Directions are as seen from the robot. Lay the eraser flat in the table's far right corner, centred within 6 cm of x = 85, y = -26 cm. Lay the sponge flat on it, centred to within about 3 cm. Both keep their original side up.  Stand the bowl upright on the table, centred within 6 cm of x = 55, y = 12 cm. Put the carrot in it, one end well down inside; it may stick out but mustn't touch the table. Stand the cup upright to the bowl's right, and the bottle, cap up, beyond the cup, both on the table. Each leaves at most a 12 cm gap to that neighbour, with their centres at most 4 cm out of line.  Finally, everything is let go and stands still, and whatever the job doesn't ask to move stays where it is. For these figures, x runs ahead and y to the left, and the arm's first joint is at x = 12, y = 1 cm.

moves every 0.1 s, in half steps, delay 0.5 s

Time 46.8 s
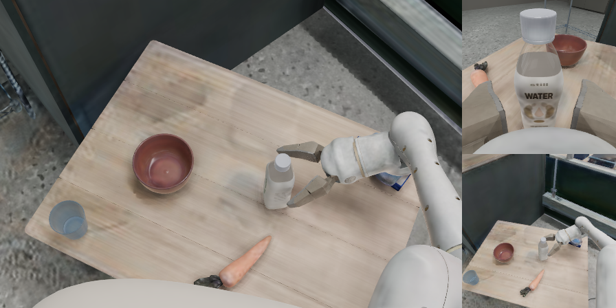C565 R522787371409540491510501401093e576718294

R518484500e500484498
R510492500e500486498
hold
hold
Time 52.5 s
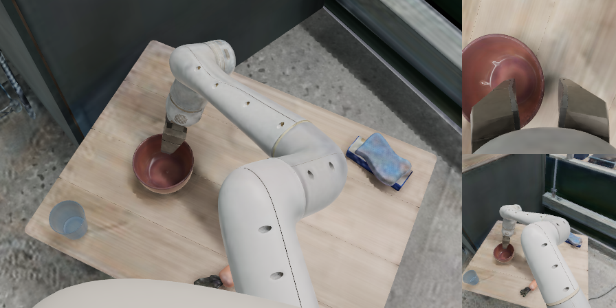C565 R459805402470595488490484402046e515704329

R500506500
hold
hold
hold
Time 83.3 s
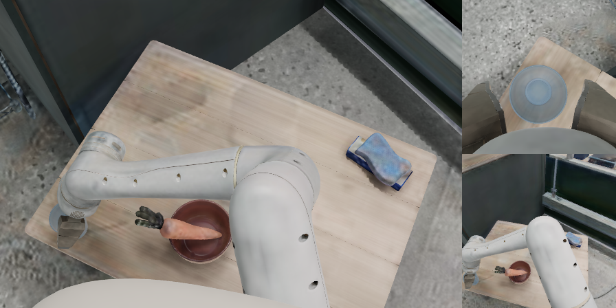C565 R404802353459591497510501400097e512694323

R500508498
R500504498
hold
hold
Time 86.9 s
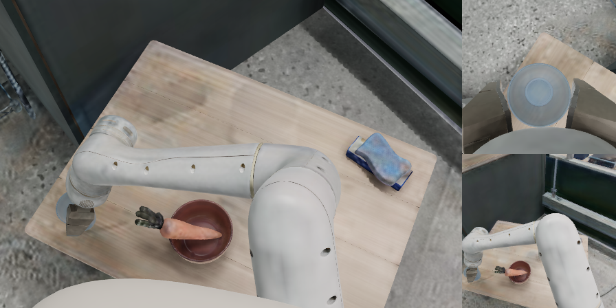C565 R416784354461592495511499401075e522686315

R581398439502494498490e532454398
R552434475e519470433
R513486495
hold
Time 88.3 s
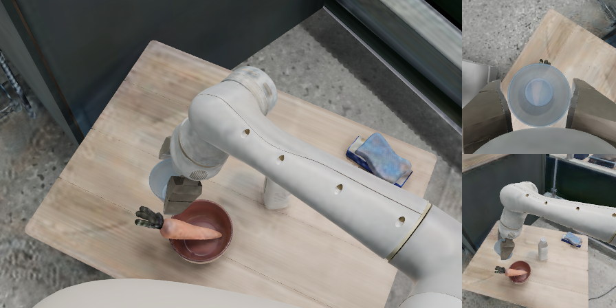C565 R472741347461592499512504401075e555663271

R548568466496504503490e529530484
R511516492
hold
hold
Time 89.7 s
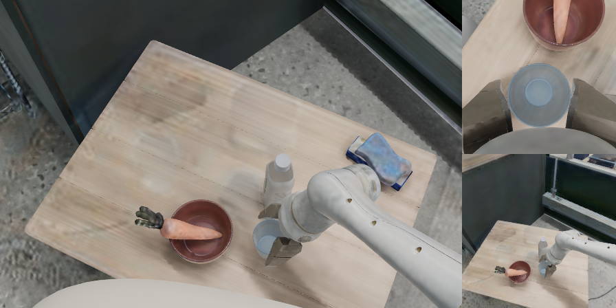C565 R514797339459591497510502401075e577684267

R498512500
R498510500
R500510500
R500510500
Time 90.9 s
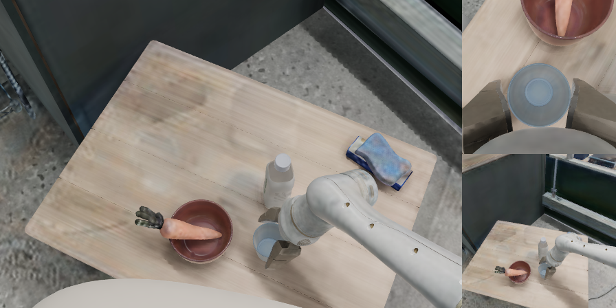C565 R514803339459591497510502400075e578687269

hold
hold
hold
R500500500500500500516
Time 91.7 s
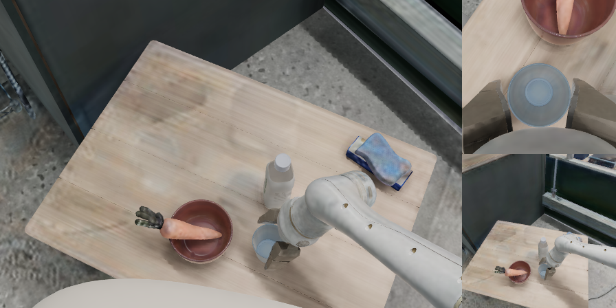C565 R514804339459591497510501401075e578688270

hold
hold
R500488500
R500476500
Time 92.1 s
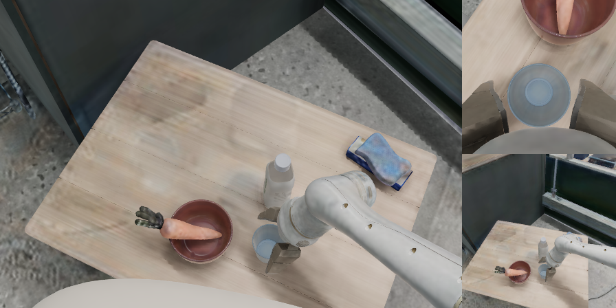C565 R514805339459591497510501401090e578688269

R500468500
R500466502
R502464502
R503466504
R503466504
R503466504
R503464504
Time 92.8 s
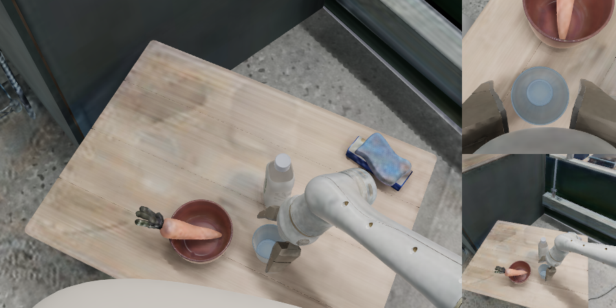C565 R513801338459591496511501401090e578686268

R500464502
R500466502
R502466502
R503478504
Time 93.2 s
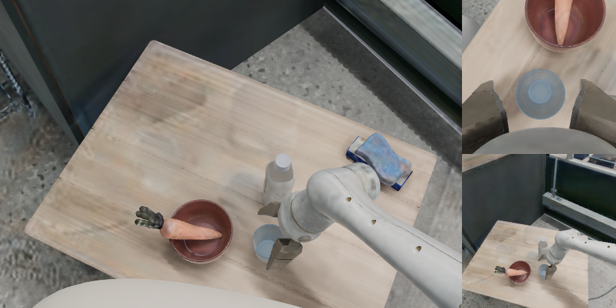C565 R514796338459591496510501401090e577684266

R503490504
R500496502
R500496500
R500496500
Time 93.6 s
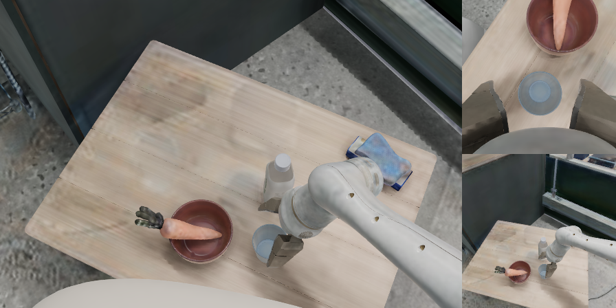C565 R514789338459591496511501401090e576681264

R500496500
R502496502
R502496502
hold
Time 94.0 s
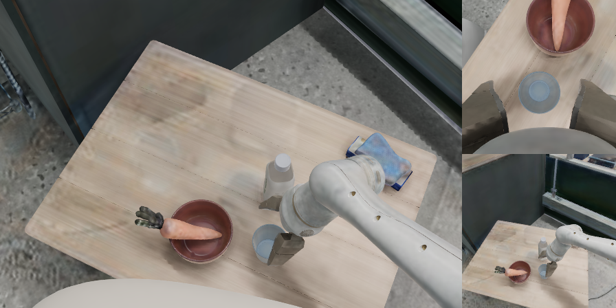C565 R514788338459591497510501401090e576680263

hold
hold
hold
hold
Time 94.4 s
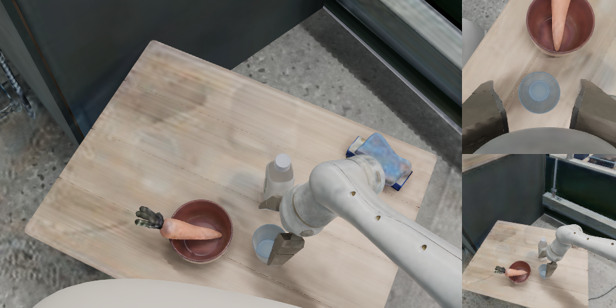C565 R514787338459591497510501401090e576680263

hold
hold
hold
hold
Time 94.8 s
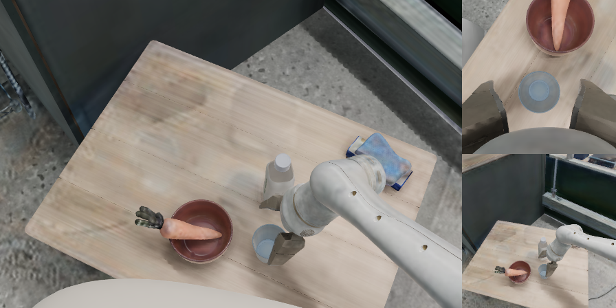C565 R514787338459591497510501401090e576680263

hold
hold
hold
hold
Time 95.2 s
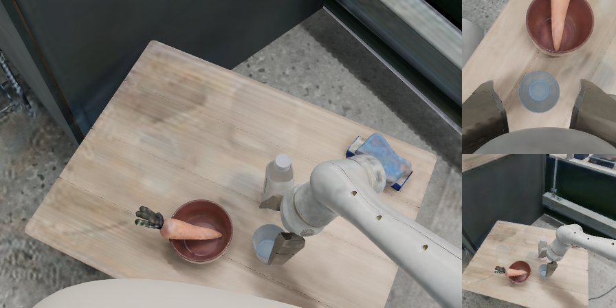C565 R514787338459591497510501401090e576680263

done
